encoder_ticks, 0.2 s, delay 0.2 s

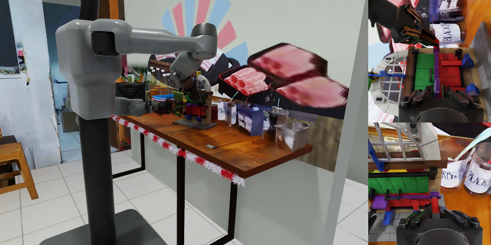R joints 26 52 -77 104 120 -11 52, 605 -42 129, 67 18 -72, 28 -96 1, 14. L joints 59 -61 8 -103 69 24 -4, 553 76 126, 96 -28 0, 0 1 -100, 19. Camera -308 -1114 399, 57 78 -25, 81 -58 1
2349,2641,1167,3233,3408,1918,2639,14,2724,1350,2138,879,2833,2326,1997,19

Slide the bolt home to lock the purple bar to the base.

2350,2642,1166,3233,3410,1917,2638,0,2765,1344,2105,858,2858,2311,1999,19
